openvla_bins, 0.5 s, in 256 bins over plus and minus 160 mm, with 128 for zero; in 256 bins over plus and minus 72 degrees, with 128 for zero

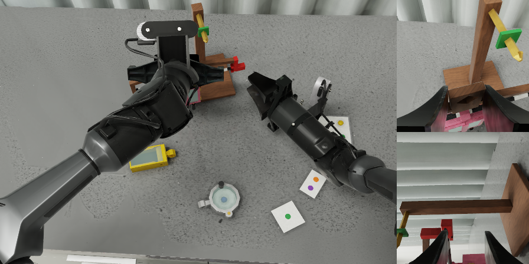R 116 -90 730, -61 -67 43, 6 50 86, 30. L -32 -122 660, 6 -42 91, 100 1 -6, 30. Camera 715, -4 -47 -88

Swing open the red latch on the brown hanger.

128 128 129 128 127 128 79 128 128 128 128 128 128 0
